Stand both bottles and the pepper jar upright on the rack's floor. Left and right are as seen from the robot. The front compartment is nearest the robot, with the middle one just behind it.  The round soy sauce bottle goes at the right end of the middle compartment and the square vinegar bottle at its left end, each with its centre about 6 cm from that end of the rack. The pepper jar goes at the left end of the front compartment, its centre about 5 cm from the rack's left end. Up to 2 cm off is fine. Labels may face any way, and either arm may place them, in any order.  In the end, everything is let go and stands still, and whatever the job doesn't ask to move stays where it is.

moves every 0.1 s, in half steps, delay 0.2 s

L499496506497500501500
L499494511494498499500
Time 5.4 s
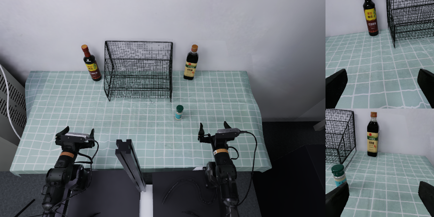C560 R563694342499525597600491504100 L417699337501535594599512495100

L497484525489496499500
L494470539487494498500
L494460562486492497500
L493458577487492496500
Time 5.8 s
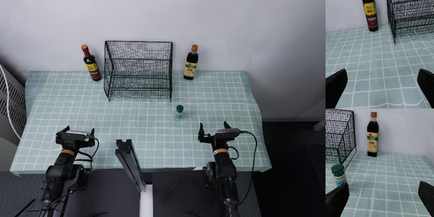C560 R563694342499525597600491504100 L417700338500542591599512495100

L492458598489492495493
L490460611492490494493
L489460631495490493493
L488460646499490493500
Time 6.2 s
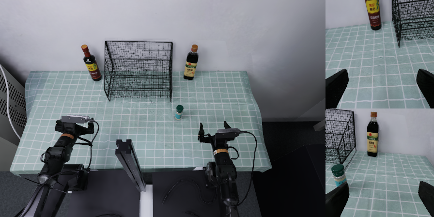C560 R563694342499525597600491504100 L415695350496552586599511498095

L488460657506490492495
L486462660511490492500
L486464660515492492500
L486464660518492491500
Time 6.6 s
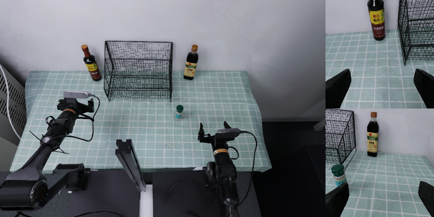C560 R563694342499525597600491504100 L414690373494555583600509501088

L486464660522494491494
L486464660526494493494
L488466650528496494495
L488468641529496496500
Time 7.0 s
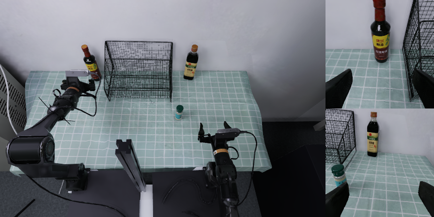C560 R563694342499525597600491504100 L411686399492549587600504506084

L489472617527496495500
L490474598524498496500
L491478567520498496500
L494482548514498498500
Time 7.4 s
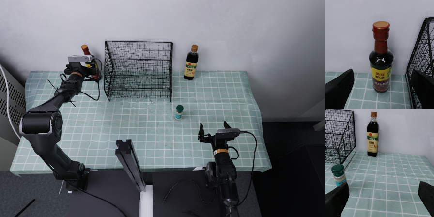C560 R563694342499525597600491504100 L410683421492538592600502508080

L497486528510500498500
L499488515507500499500
L498490508
L498490508
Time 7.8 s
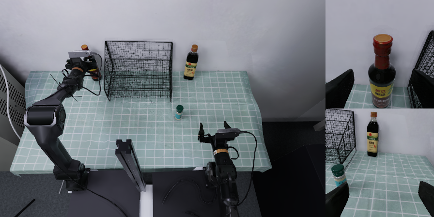C560 R563694342499525597600491504100 L409682427492533594600500509080

L499492506
L499492506
L497492505
L498494504
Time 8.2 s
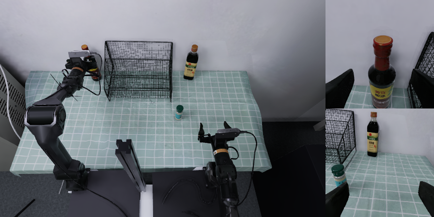C560 R563694342499525597600491504100 L409682428492532594600500509080

hold
hold
hold
hold
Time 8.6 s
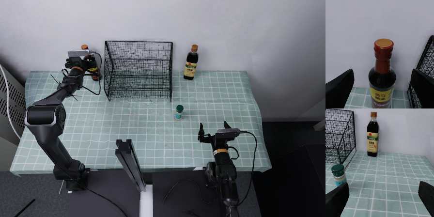C560 R563694342499525597600491504100 L409681428491531595600499509080

L499506520500500500494
L499512538499500502494
L499518555499500502493
L498522564499502502495
L500520554
L501520538
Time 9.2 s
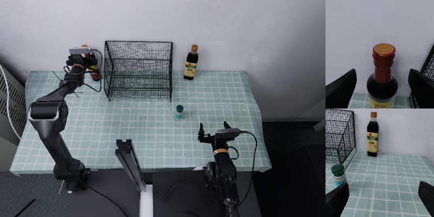C560 R563694342499525597600491504100 L408682434491530595600499509073

L500514518
L500510504
L501508498
L501506498
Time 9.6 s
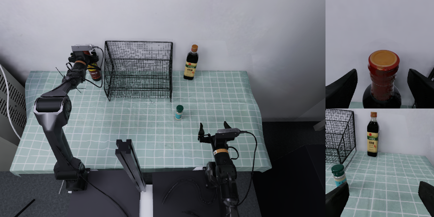C560 R563694342499525597600491504100 L408684442492529595600500508071

L501506498
L501508498
L501506498496500500460
L501504498497500501460
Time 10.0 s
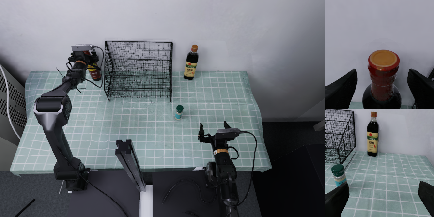C560 R563694342499525597600491504100 L408684442492529595600500508071

L501502498497500501460
L500500500500500500463
L500500500500500500471
L500500500500500500471
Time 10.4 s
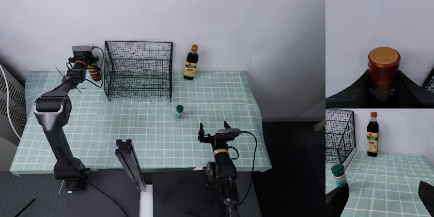C560 R563694342499525597600491504100 L408685442492531595600500509030

L500498500500500500471
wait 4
L504450493509500500490
L506400487517500502490
L510368467517502502490
L513336451518502500490
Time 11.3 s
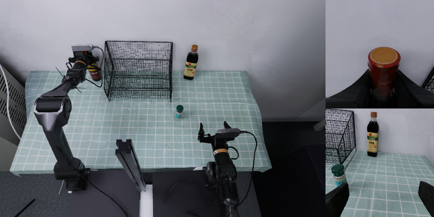C560 R563694342499525597600491504100 L408685441492532594600500509030

L518296435524502501490
L522260428530502502490
L530232426539504502490
L539224421543506503490
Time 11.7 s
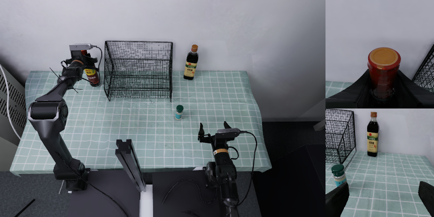C560 R563694342499525597600491504100 L409681432491544589600501509030

L558236419542512501490
L575252416540516500490
L603282422537524498490
L626304426535530497490
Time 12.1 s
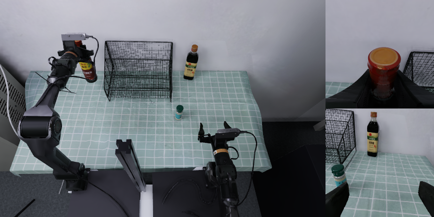C560 R563694342499525597600491504100 L414657421494542590600502506030

L648330439534536494490
L659350449533538492490
L665368459535540488490
L665378463536540486490
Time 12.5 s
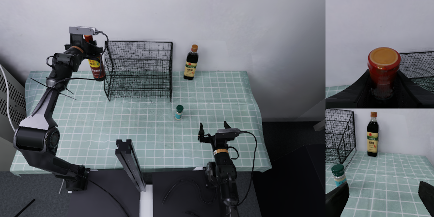C560 R563694342499525597600491504100 L434644412508543590599502490030

L663390471534540485490
L664398474532540485490
L665402472530538484490
L666402470530536484490
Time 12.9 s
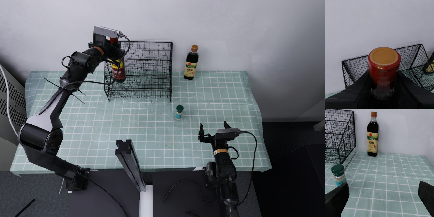C560 R563694342499525597600491504100 L461642408528543586595501468030

L655398469529534481490
L645396469530530479490
L616392472530524479490
L594388473531520477490
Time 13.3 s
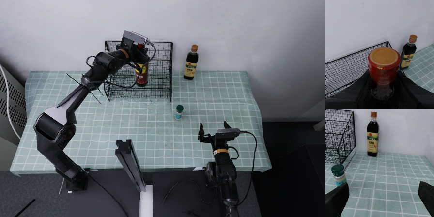C560 R563694342499525597600491504100 L489646405544545577586501450030

L562384477529514477490
L540378482529510477490
L518374486529506477490
L504370487530504475490
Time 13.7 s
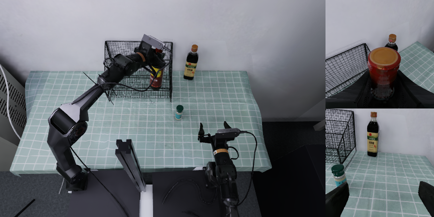C560 R563694342499525597600491504100 L505649402552546572581500441030

L499370488530502475490
L497370487530502475490
L496370489531500473490
L496370489530500475490
